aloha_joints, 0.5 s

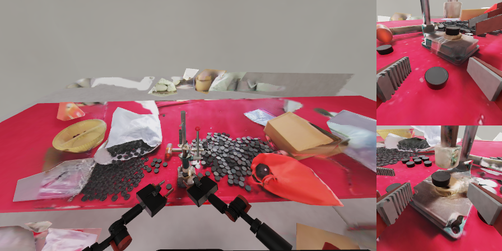R joints 117 -85 -137 -62 19 9 5, 522 -7 66, 75 57 -34, 61 -79 0, 70. L joints -78 -82 129 -79 5 -11 -3, 494 128 38, 73 -64 -25, -66 -75 0, 70. Torso joints 617. Base. Camera 104 -2 783, 80 0 -60, 0 -100 -1
[-1.367, -1.427, 2.258, -1.373, 0.083, -0.196, -0.059, 1.00, 2.045, -1.492, -2.398, -1.075, 0.325, 0.150, 0.082, 1.00, 0.617, 0.000, 0.000, 0.000]

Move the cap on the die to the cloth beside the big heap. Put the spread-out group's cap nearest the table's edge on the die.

[-1.382, -1.428, 2.259, -1.334, 0.081, -0.223, -0.060, 0.69, 2.102, -1.532, -2.420, -0.981, 0.333, 0.128, 0.091, 0.68, 0.617, 0.000, 0.000, 0.000]
